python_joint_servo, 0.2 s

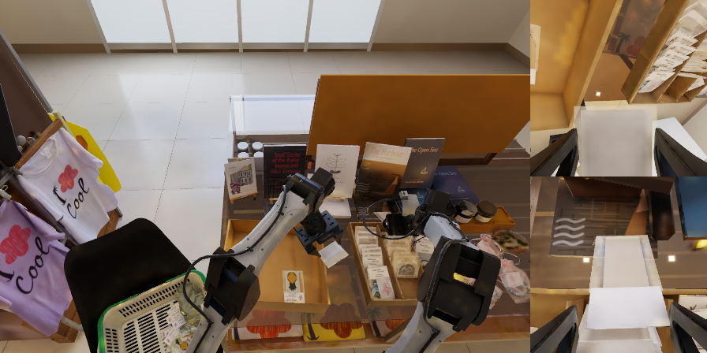R joints -29 114 79 -24 -18 -25, 448 -420 73, 58 3 -82, 2 -100 -2, 68. L joints -41 133 137 -84 28 -63, 313 -142 179, -18 -46 -87, 37 -85 37, 60. Camera -51 53 876, 67 -4 -74, -4 -100 2
right.servo_j([-0.507, 1.994, 1.377, -0.411, -0.309, -0.433])
right.gripper.move(0.068)
left.servo_j([-0.707, 2.320, 2.391, -1.463, 0.486, -1.094])
left.gripper.move(0.060)

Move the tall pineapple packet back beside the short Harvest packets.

right.servo_j([-0.505, 1.996, 1.378, -0.412, -0.282, -0.436])
right.gripper.move(0.057)
left.gripper.move(0.054)
